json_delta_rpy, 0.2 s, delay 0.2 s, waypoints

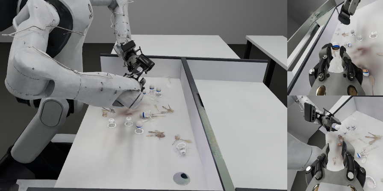R 332 -121 202, 9 97 -21, 80 -20 -57, 40. L 351 6 182, 41 -89 -20, -84 -28 -46, 23. Camera 383 -1096 653, -2 88 -48, 100 2 0

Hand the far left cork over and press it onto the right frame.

{"right": {"position": {"x": 1.6, "y": 20.0, "z": 8.0}, "rotation": {"roll": 11.0, "pitch": 6.6, "yaw": -5.3}}, "left": {"position": {"x": -23.4, "y": -30.4, "z": 8.0}, "rotation": {"roll": -14.0, "pitch": 0.6, "yaw": 2.0}, "grip": 0.00}}
